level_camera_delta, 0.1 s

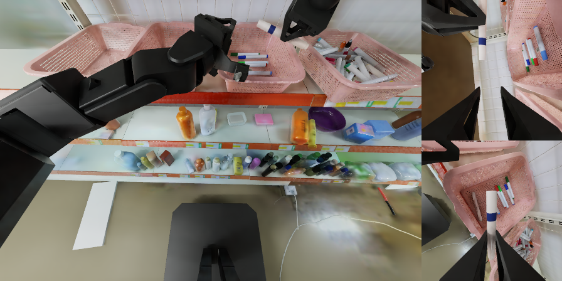R 176 145 367, -8 84 54, 45 -45 77, 13. L 43 148 381, 59 -6 80, -11 98 15, 37. Base. Camera 338, 0 87 50, 100 0 0

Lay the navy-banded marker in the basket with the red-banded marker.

R486499505503495498487 L505498498502501500501
